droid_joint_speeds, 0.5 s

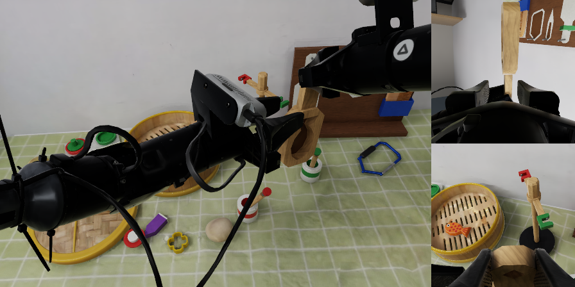R joints 28 77 -70 -3 30 17, 368 -100 314, 74 40 -55, 39 -91 -14, 26. L joints -32 94 -54 42 -43 -39, 337 -55 278, 48 -88 -5, 87 48 -8, 40. Camera 18 20 539, 71 4 -70, -1 -100 -7

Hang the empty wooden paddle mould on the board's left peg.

[-0.14, 0.19, -0.14, -0.43, -0.02, 0.46, 0.85, 0.00, -0.19, 0.21, -0.13, 0.19, 0.13, 0.23]
